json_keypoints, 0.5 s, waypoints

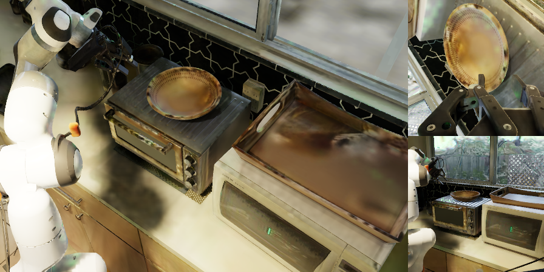R 552 313 663, 47 -49 -73, -46 57 -68, 45. Camera -81 -605 1579, 48 45 -75, 68 -73 0
{"arm": {"points": [495.4, 372.1, 750.6, 567.1, 294.4, 685.3, 537.3, 331.2, 641.0]}}

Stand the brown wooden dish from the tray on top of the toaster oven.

{"arm": {"points": [498.9, 377.5, 750.3, 568.9, 299.6, 683.3, 537.6, 336.1, 639.6]}}
